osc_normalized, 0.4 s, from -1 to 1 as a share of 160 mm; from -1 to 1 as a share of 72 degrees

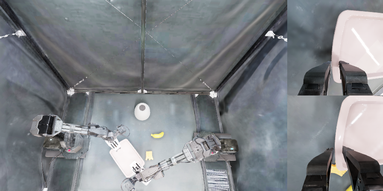R -162 13 66, 16 15 -98, 71 67 22, 14. L -24 181 71, -17 -13 -98, -70 -68 21, 13. Camera -217 0 1250, 45 -1 -89, 2 -100 2

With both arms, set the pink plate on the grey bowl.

[0.566, -0.200, 0.256, 0.001, -0.004, 0.126, 1.00, 0.393, -0.083, 0.266, 0.003, 0.000, 0.127, 1.00]
